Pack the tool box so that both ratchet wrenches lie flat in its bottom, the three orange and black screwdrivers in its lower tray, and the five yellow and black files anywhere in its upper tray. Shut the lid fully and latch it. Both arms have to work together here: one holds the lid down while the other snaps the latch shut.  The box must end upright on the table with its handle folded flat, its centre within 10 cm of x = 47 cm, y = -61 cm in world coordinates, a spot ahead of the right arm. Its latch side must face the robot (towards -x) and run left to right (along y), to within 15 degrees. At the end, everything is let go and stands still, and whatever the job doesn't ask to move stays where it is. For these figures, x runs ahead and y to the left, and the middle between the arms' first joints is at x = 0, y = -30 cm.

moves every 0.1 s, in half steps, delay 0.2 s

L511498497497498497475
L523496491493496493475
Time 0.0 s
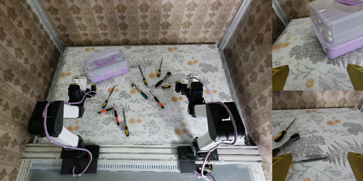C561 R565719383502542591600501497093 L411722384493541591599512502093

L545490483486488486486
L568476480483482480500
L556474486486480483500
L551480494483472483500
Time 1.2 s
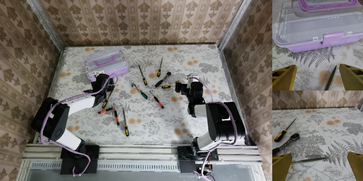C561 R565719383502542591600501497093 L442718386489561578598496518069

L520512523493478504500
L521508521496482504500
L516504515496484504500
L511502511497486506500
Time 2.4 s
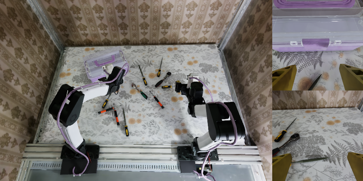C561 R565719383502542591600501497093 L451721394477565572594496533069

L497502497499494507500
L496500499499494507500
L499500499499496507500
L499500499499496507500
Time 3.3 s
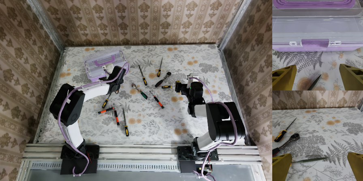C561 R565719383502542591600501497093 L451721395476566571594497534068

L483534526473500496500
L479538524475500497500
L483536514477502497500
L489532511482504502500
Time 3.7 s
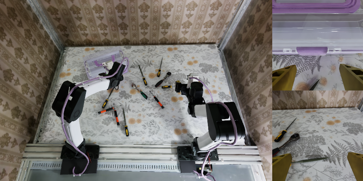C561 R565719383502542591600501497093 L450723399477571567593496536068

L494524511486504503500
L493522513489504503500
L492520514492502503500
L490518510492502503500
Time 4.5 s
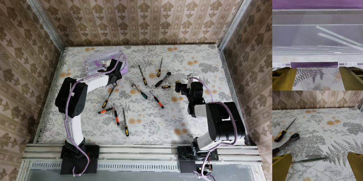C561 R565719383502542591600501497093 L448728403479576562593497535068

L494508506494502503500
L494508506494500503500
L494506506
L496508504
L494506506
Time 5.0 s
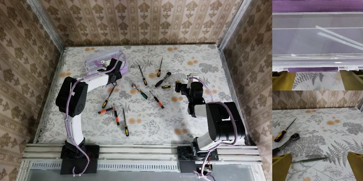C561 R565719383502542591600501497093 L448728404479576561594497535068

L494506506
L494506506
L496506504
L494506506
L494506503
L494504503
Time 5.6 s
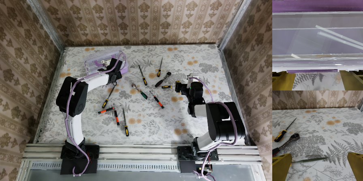C561 R565719383502542591600501497093 L448728404479577561594498535068

L494504503
L494504503
L494504503
L494504503
L494504503
L494502503
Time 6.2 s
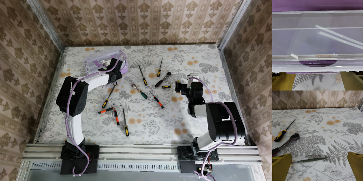C561 R565719383502542591600501497093 L448729404479577560594498535068

L496502501
L496500501
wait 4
L496500501501500501461
L499500501501500501462
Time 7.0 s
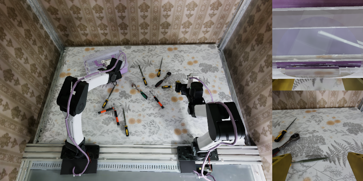C561 R565719383502542591600501497093 L448729404479578559594499535068

L500498500501500501479
L501498501501500501484
L501498501501500501484
L501498501501500501484
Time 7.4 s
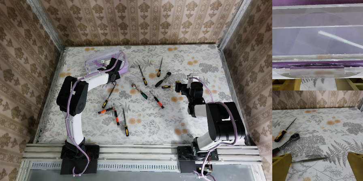C561 R565719383502542591600501497093 L447729404479578559594499535047

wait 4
L501498501514500506490
L501498501526500511490
L500496503537500514490
L497496500541500515490
L497494494543500517490
L497492494543500517490
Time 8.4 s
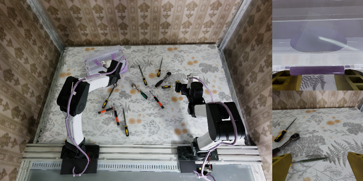C561 R565719383502542591600501497093 L447729406475570567593499536047

L497492494543500517490
L497490494543500517490
L499490496545500517490
L499488496545500517490
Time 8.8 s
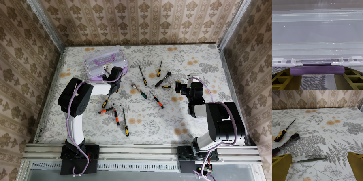C561 R565719383502542591600501497093 L446729406471553580594499535047

L499488496545500517490
L500486494545500517490
L500486492545500517490
L501484490545500517490
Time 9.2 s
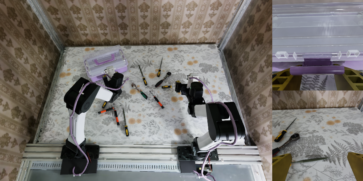C561 R565719383502542591600501497093 L446730406467533589594499535047

L501484487533500513490
L501486484520502508490
L501486484510502504490
L501488484506502503490
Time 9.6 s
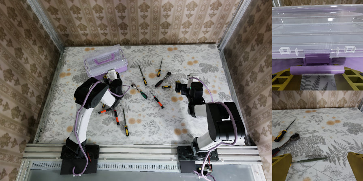C561 R565719383502542591600501497093 L446730407465513593594499535047

L501488484
L501488484
L501488484
L501488484
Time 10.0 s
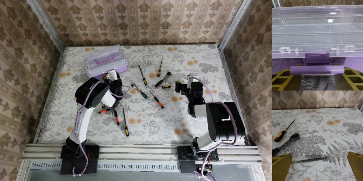C561 R565719383502542591600501497093 L446729407465512593594500535047

L501488484
L504490487
L506488491
L506490497
L504490499
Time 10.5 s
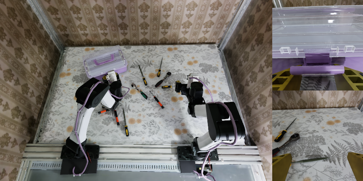C561 R565719383502542591600501497093 L445729406465511593594500535047

L506490500
L506490500
L506490500
L506490500
L506490500
L506490500
L506492500
L506492500
L504492501
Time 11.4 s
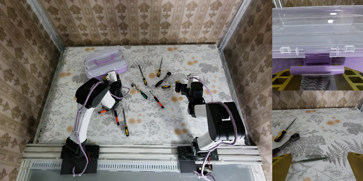C561 R565719383502542591600501497093 L446729405465511593594501535047

L504492501
L504492501
L504492501
L504492501501502499516
L504492501501502499516
L504492501503502497512
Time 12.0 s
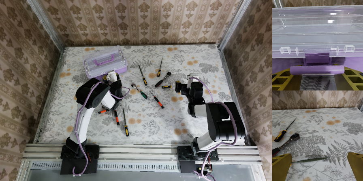C561 R565719383502542591600501497093 L446729405465510593594501535048

L501494501
L499496501
hold
L501496493499500496500
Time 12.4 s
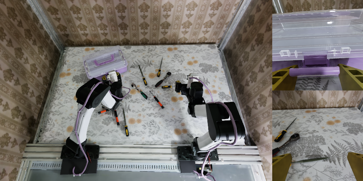C561 R565719383502542591600501497093 L446728405465509593594501535062

L504492484496500496500
L510474470489498492500
L511460460482496490500
L503438463470496485500
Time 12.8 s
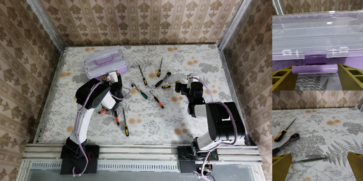C561 R565719383502542591600501497093 L447727403466510594594502534062

L490432468460494483500
L463438478450494485500
L446452486445496488500
L425466499445500490500
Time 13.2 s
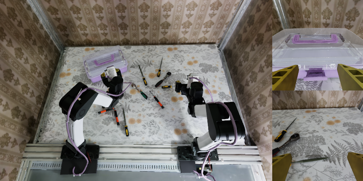C561 R565719383502542591600501497093 L449709399467517593594496534062

L397476505446500492500
L397498513452502492500
L411508522459504490500
L435516523465506490500
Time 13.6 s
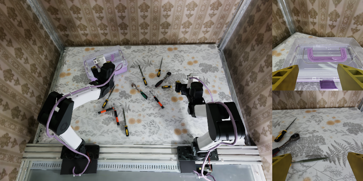C561 R565719383502542591600501497093 L438695400466533588593497537062

L449522526472508492500
L458524529479506493500
L465528530482506493500
L468532530484504493500
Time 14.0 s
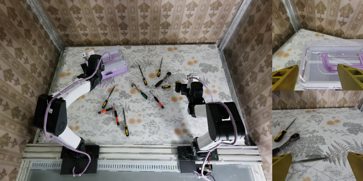C561 R565719383502542591600501497093 L426694404467544583593499537062

L473534527484504493500
L478532523484502493500
L482526521487502493500
L482524521490502493500
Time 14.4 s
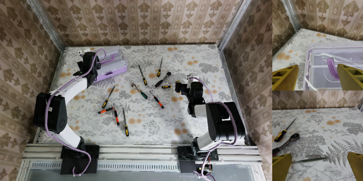C561 R565719383502542591600501497093 L421695408468547582593500536062

L480526520490500493500
L479528521490500493500
L480524523490500493500
L485520518491500492500
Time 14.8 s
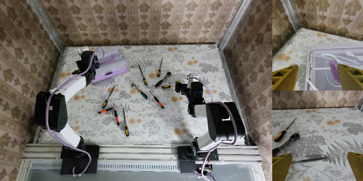C561 R565719383502542591600501497093 L419696409469548582594501535062

L489518514493500493500
L492520511493498493500
L492520509493498493500
L492520509493498493500
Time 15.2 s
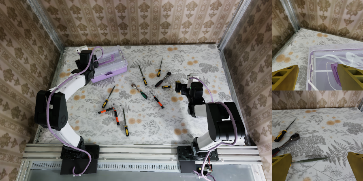C561 R565719383502542591600501497093 L418696411469549582594501535062

L492520509493498493500
L492520509493498493500
L492522509493498493500
L493520507493498493500
L494514503494498494500
L497510503494498494500
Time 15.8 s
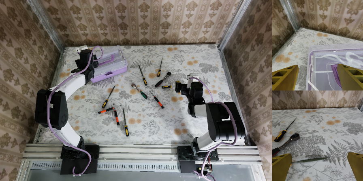C561 R565719383502542591600501497093 L417697412470550581594501535062

L497506503497498494500
L496508501497498494500
L496510501497498494500
L494510500497498494500
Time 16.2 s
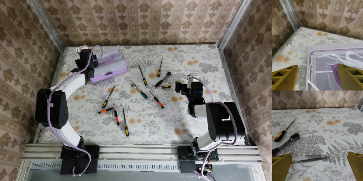C561 R565719383502542591600501497093 L417697412470551581594501534062

L494510500497498494500
L496510499497498494500
L497510500496498496500
L497510500496498496500
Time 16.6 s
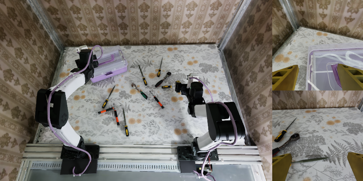C561 R565719383502542591600501497093 L417697412470551581594501534062

L497510500496496496500
L497508500
L497508500
L497508500
L497508500
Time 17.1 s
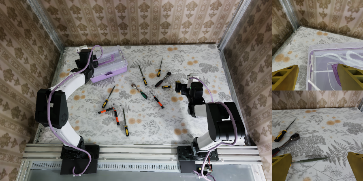C561 R565719383502542591600501497093 L417698412470551580594501534062

L497508500
L497514500499496496514
L497520500499498496514
L496536499500498497508
L496544499
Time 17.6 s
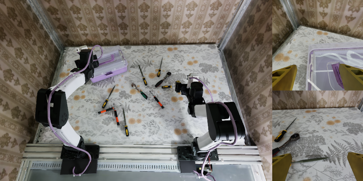C561 R565719383502542591600501497093 L417698412470552580594501535071

L496546496
L496546496
L496538496
L496532499503496497500
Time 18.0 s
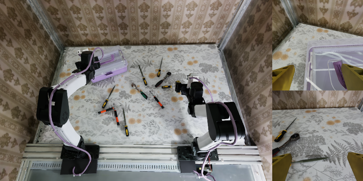C561 R565719383502542591600501497093 L417703412470553579594501535075

L496532496
L496532496
L494532494
L494532494
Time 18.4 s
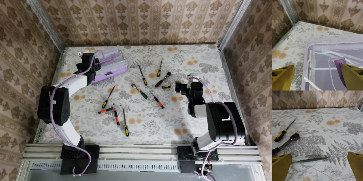C561 R565719383502542591600501497093 L417706412470553579594501535075

L496530493
L494528492
L494528489
L494528489
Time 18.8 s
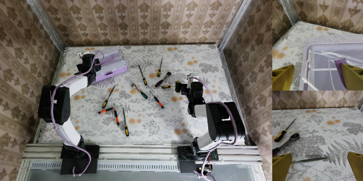C561 R565719383502542591600501497093 L417708412470552580594499535075

L494528489
L494528489
L494528489
L494528489
L494528489
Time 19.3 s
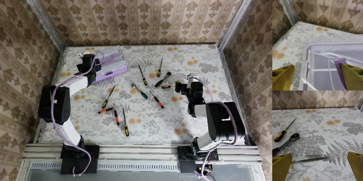C561 R565719383502542591600501497093 L417708413470551581594498535075

L494526489493498501500
L494526489492498503500
L493526487492498503500
L493526487492498503500
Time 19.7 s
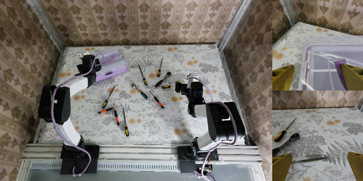C561 R565719383502542591600501497093 L417708413470550582593497536075

L493526487490498504500
L494526486490498504500
L493526487490498504500
L493526487490498504500
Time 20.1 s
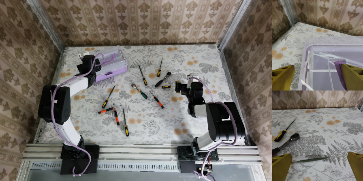C561 R565719383502542591600501497093 L417708413471549582593496536075

L493526487490498504500
L493524487490498504500
L494526486489498503500
L494526486489498503500
L494526486489498503500
L494524486489500506500
L493524487489500506500
L493524487489500506500
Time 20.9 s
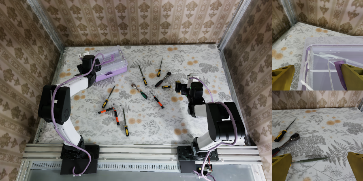C561 R565719383502542591600501497093 L417708413471549582593495536075

L494524486490500504500
L494524486490500504460
L494524486490500504460
L493524487487500504473
L500522489489502503486
L499522490489502503486
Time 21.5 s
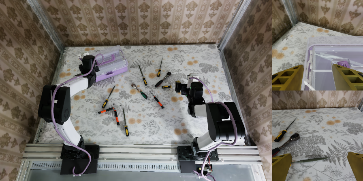C561 R565719383502542591600501497093 L416708412469549582593496537045

L499522490489502503486
L500522489489502503490
L499522490489502503490
L499522490489502503490
L499522490489502503490
L499522490489502503490
L499522490489502503490
L499520490489502503490
L499520490490502501490
L500518492492502503490
L500518492492502503490
L497514492492502503490
L494508492492502503490
L475504494492508503490
L458498497492512503490
L428498499492520503490
L411498496492524503490
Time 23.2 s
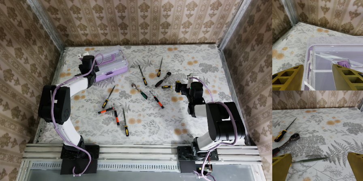C561 R565719383502542591600501497093 L416708413471549582593496536045

L424498492493520504490
R493492499501496496500 L425498485494522506490
R483484497501494493500 L429498481494526506490
R483482497501494493500 L440498481496524507490
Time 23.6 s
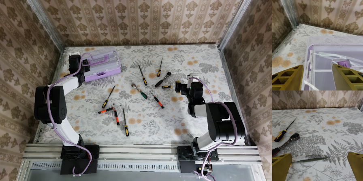C561 R565719383502542591600501497093 L403708414478551583596496528045

R466460495504486484500 L435498469497524506490
R453442493508482477500 L433498459497524506490
R455442495508482477500 L443498458496522507490
R453436496508482474500 L445498448496518507490
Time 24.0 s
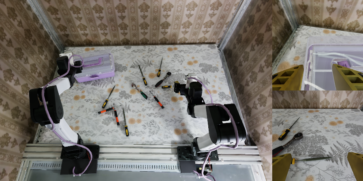C561 R562717382499541591600498502093 L393708413488551585599495516045

R455436497507484470500 L452500441496518507490
R453436496507484470500 L457500438494518506490
R452430495510482470500 L461500431494516506490
R453432493510482467500 L468500424494516506490
